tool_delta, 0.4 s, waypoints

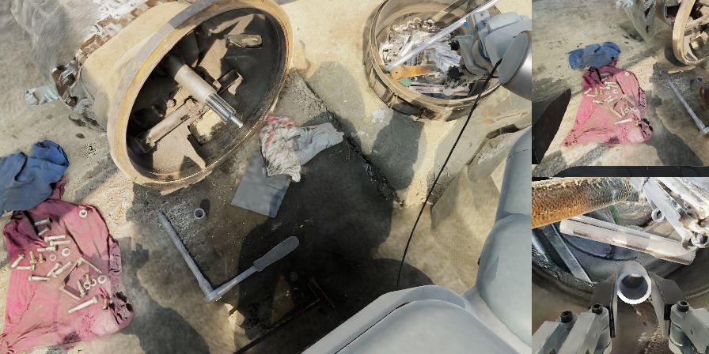R 482 1227 582, -2 100 10, 97 0 24, 27. L -423 802 -108, -15 59 80, 98 -1 19, 101. Camera 1343, 0 96 26, 100 0 0

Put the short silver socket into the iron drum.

R502499515500501500473
